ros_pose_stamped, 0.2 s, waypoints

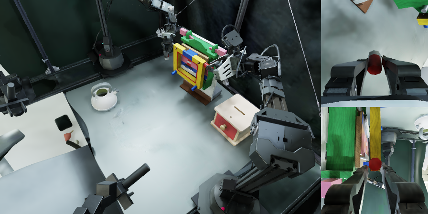R 196 -95 286, -12 88 -47, -99 -15 -3, 18. L 210 216 138, -37 -48 -80, -57 -56 60, 22. Camera -311 -529 794, 35 55 -76, 84 -55 -1
right_pose: {position: {x: 0.1963, y: -0.0947, z: 0.2861}, orientation: {x: -0.656, y: 0.550, z: 0.383, w: 0.347}}
right_gripper: {position: 0.0179}
left_pose: {position: {x: 0.2105, y: 0.2165, z: 0.1380}, orientation: {x: 0.878, y: -0.357, z: -0.086, w: 0.306}}
left_gripper: {position: 0.0217}

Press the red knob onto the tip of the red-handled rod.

right_pose: {position: {x: 0.1965, y: -0.0948, z: 0.2863}, orientation: {x: -0.658, y: 0.547, z: 0.382, w: 0.349}}
right_gripper: {position: 0.0131}
left_pose: {position: {x: 0.1887, y: 0.1961, z: 0.1658}, orientation: {x: 0.848, y: -0.339, z: -0.057, w: 0.403}}
left_gripper: {position: 0.0002}
